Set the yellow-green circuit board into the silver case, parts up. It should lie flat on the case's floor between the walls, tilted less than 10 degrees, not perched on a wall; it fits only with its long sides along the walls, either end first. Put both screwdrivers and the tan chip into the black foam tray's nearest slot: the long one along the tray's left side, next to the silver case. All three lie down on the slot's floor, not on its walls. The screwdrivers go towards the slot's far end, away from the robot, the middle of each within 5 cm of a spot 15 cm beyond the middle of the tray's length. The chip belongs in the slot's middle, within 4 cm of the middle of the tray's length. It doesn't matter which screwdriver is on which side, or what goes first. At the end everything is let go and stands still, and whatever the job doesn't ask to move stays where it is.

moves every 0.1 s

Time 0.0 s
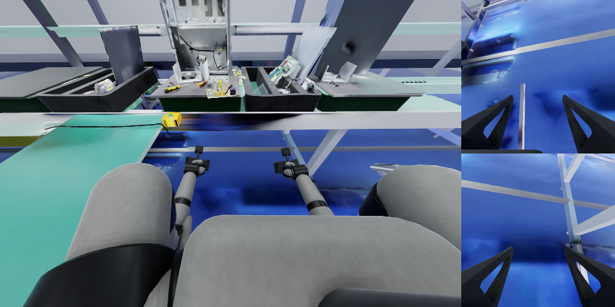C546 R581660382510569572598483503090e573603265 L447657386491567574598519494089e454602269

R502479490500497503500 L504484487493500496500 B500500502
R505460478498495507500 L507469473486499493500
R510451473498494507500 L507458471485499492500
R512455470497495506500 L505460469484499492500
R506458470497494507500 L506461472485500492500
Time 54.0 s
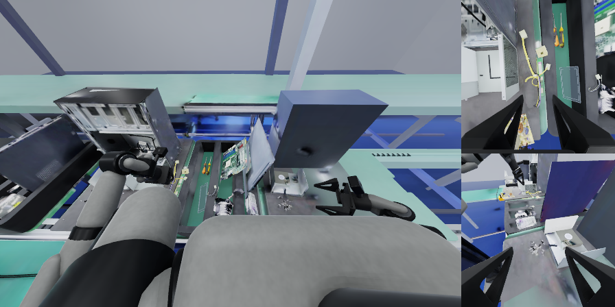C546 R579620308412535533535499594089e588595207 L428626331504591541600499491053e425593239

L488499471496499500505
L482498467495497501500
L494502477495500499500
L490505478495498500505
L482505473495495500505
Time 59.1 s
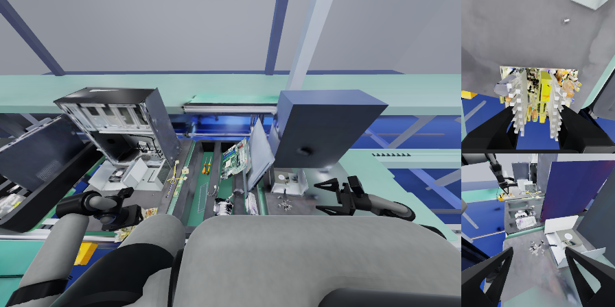C546 R579620308412535533535499594089e588595207 L400648293497599513597499524048e426588218

L501499501500500500483
L500499501500500500483
L500499500500500500483
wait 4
L500484501
L500470501
L497472505502507501490
L494485506501514502490
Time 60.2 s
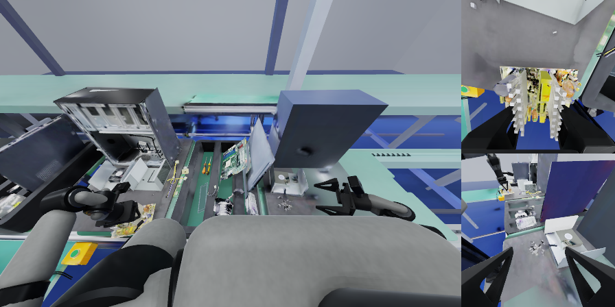C546 R579620308412535533535499594089e588595207 L400639295499599516598498519048e423584217

L497497503498519502490
L499500502498520501490
L499496506500520500490
L498495507501519500490
L499497507501520500490
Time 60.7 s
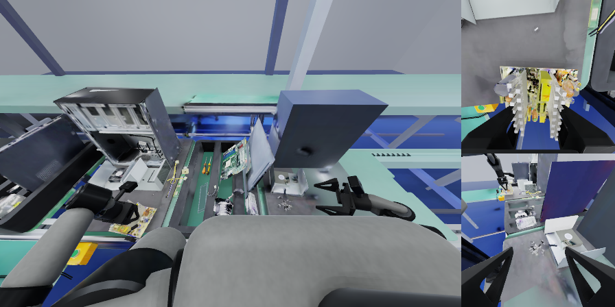C546 R579620308412535533535499594089e588595207 L399640295503599512599499484048e422580215

L497497507501520501490
L497496507501519500490
L496496506501519501490
L496498504501518500490
L495498504500518500490
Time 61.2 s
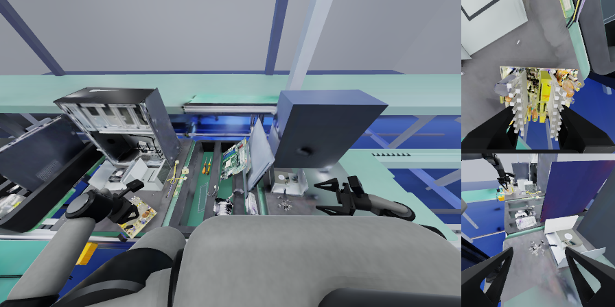C546 R579620308412535533535499594089e588595207 L399640298508599511587498450048e425583212

L495498504500518501490
L495497505500519501490
L494496505500519501490
L493496505501519501490
L494496506501519501490e502504504
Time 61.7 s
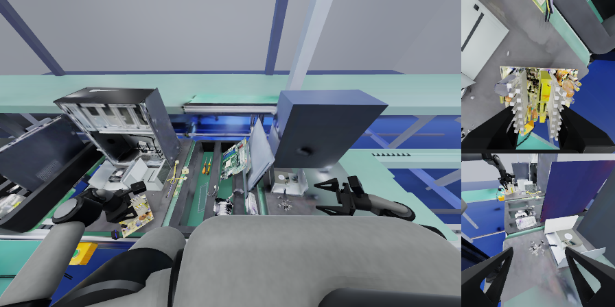C546 R579620308412535533535499594089e588595207 L398641300512599508564498423048e426583212

L495496505500519501490e502505506
L495495507501518501490
L494496506501518501490
L495497506500519501490
L497495508500520500490e495500512
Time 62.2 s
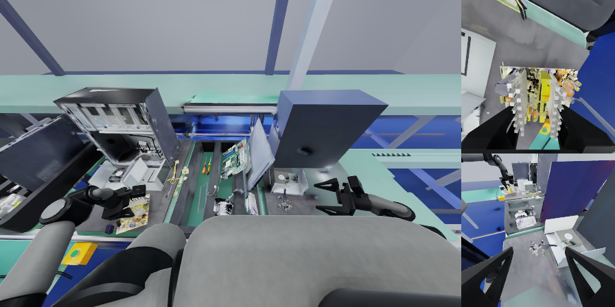C546 R579620308412535533535499594089e588595207 L397641302514599504535499406048e424584215

L497495508500520500490e496502513
L495494508501519501490
L494495507501518501490
L496496507500520500490
L497495507501512500490
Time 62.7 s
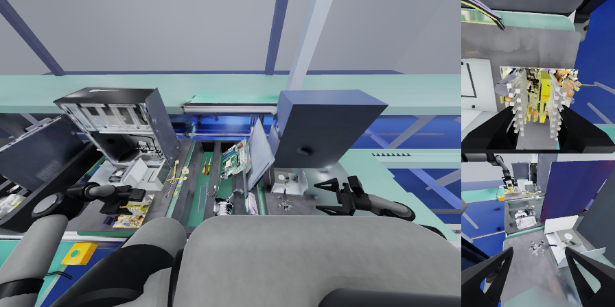C546 R579620308412535533535499594089e588595207 L396641304515599499502499400048e421583220

L497494505501503501490
L498495503
L498495503
L499495503
L499495503
L499495503
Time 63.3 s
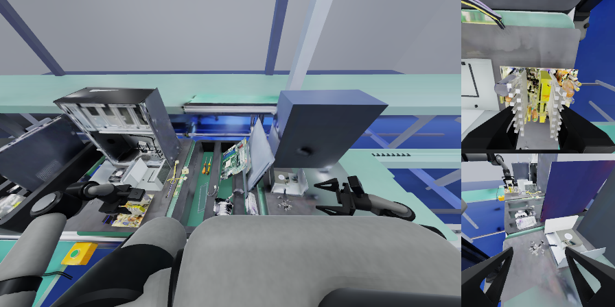C546 R579620308412535533535499594089e588595207 L395641305514599499501499400048e420582221

L499497502
L500497502
L500498501
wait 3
L499500511500502500490
L498502522500504500490
L498501533501503500490
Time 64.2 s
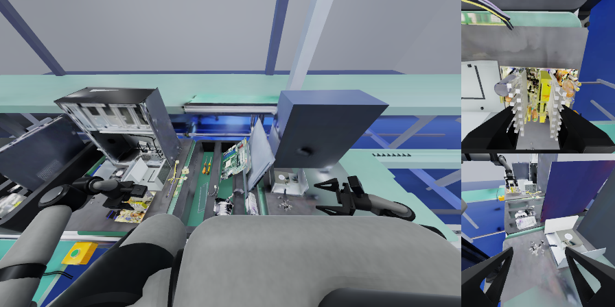C546 R579620308412535533535499594089e588595207 L395641310515599498498498400048e417580226

L498500537
L498498525
L497497525
L498502531
L499500524
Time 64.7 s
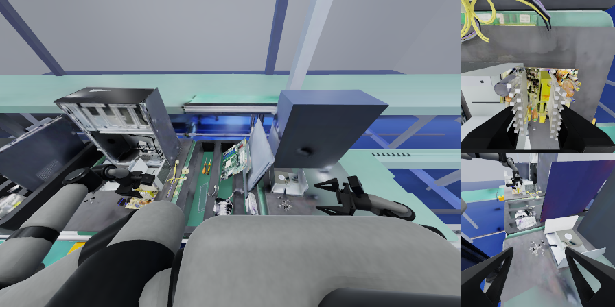C546 R579620308412535533535499594089e588595207 L396643324515599498497498400048e411573240

L497494527e488472527
L498498534e487463539
L497498523
L494490527502500502490
L495493531502500502490
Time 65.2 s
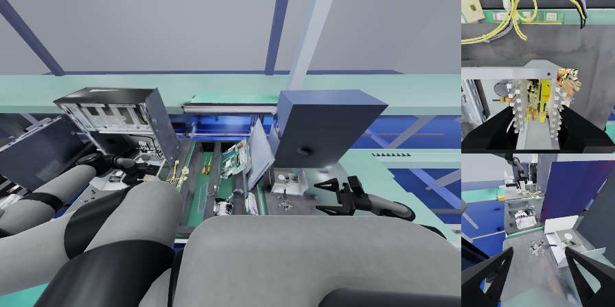C546 R579620308412535533535499594089e588595207 L396644336514599497498497400048e408563253

L498496529
L503496526
L503498521
L502501514
L503502510
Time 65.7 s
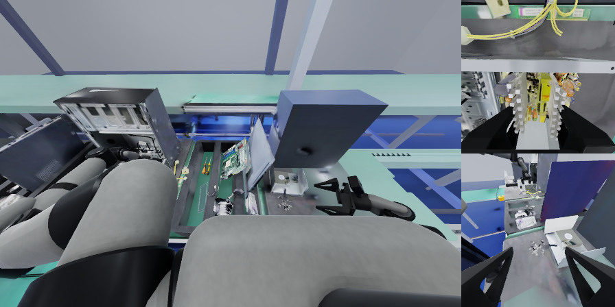C546 R579620308412535533535499594089e588595207 L395643346513599499499499400048e412567262

L503502508
L502502506
L502504503
L502507502e502497506
L502509500e502497506
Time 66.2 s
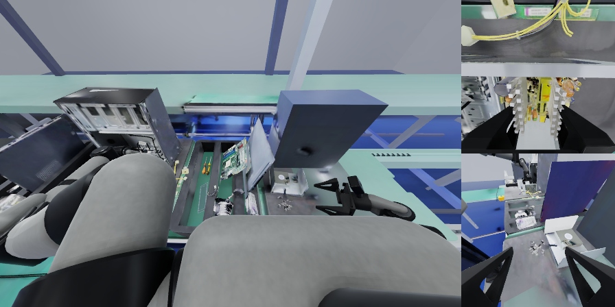C546 R579620308412535533535499594089e588595207 L396645348514599498499498400048e413568265

L501505501
hold
L501499501501501500521
L501501500500501500521
L500502498500501500517
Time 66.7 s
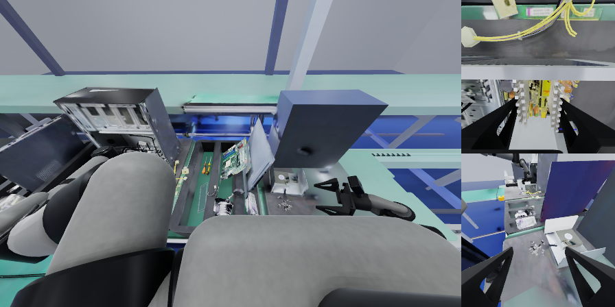C546 R579620308412535533535499594089e588595207 L396645349514599500498500400067e414568266

L502503497
L501504497
L501503497
L501501498
hold
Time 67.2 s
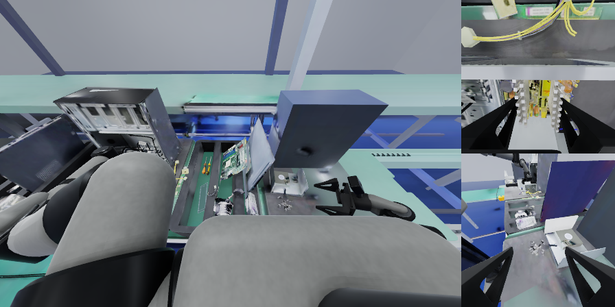C546 R579620308412535533535499594089e588595207 L396645349514599500498500400068e413568266

hold
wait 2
L500491500
L500483500
L498469500500499503500
L496458500499498506500
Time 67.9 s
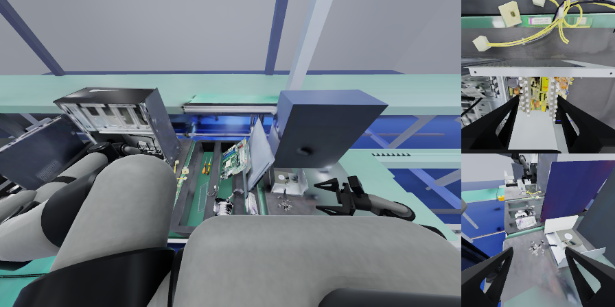C546 R579620308412535533535499594089e588595207 L397638349512599500498501400068e411563264

L499457498499498507500
L501459497499498507500
L515474496499497505500e492464495
L528490496498497503500e496472498
L527497496498498502500
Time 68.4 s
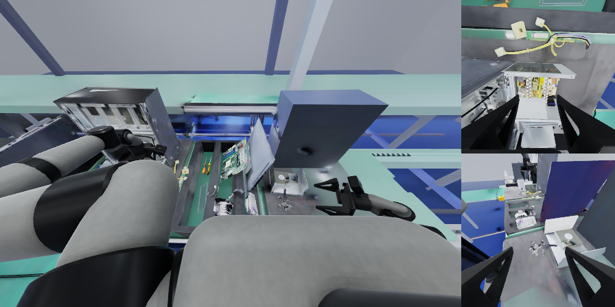C546 R579620308412535533535499594089e588595207 L405625348504600499502499400068e407549261

L527495500500498502488
L530495501501497502488
L535498500500498502494
L533504503500497502495
L534508508500495501495
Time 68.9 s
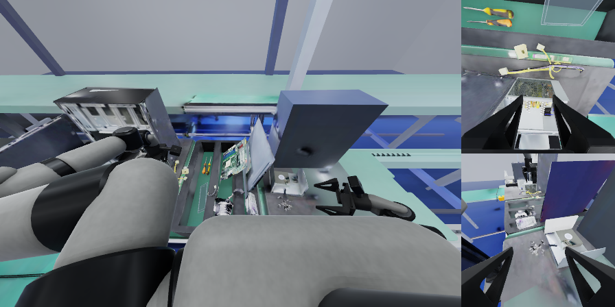C546 R579620308412535533535499594089e588595207 L419626348499600499508499400051e408552261

L530508507500496500500
L524512513501495499500
L518517519501493499500
L518520519500493498500
L513511512500496498500e510507514
